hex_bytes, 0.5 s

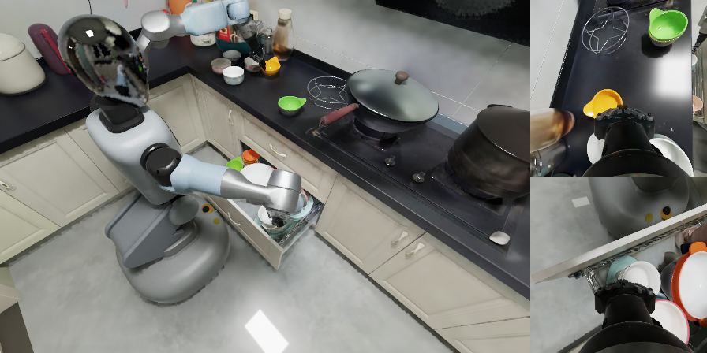R 53 1126 548, -23 96 14, -31 -21 93, 3. L 7 626 1190, 39 92 5, -58 29 -76, 2. Camera 1334, 1 79 61, 100 -1 0

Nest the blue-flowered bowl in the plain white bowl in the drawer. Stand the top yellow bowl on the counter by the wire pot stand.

7BB7E68CA800800800FFF7D17DB8C77D57F27D3FFF
